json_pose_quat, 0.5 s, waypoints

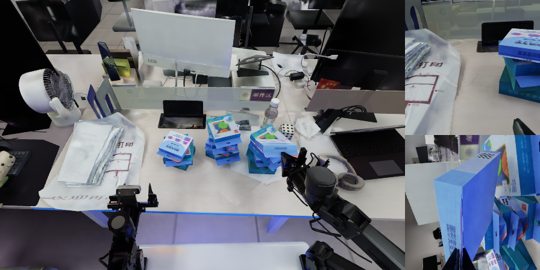R 278 -199 284, 95 16 -26, -27 2 -96, 2. L 244 313 142, 99 5 -15, 4 -100 -7, 88. Camera -99 62 858, 63 1 -77, -1 -100 -2
{"right": {"position": [0.278, -0.199, 0.284], "rotation": [0.476, -0.590, 0.533, -0.377], "gripper": 0.002}, "left": {"position": [0.244, 0.313, 0.142], "rotation": [0.040, -0.759, 0.010, -0.649], "gripper": 0.088}}

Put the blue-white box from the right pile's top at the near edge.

{"right": {"position": [0.227, -0.186, 0.255], "rotation": [0.465, -0.588, 0.544, -0.378], "gripper": 0.000}}
